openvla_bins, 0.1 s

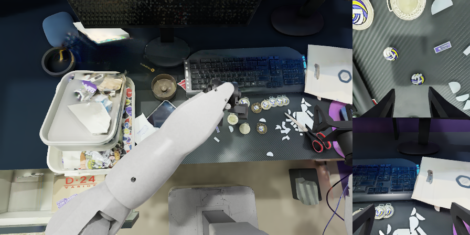R 457 -26 615, -4 -84 54, 100 -2 4, 89. L 103 -10 696, -2 22 98, -13 97 -22, 39. Camera 714, 3 -23 -97

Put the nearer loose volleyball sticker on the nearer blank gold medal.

128 128 128 128 128 128 253 128 128 128 128 128 128 109
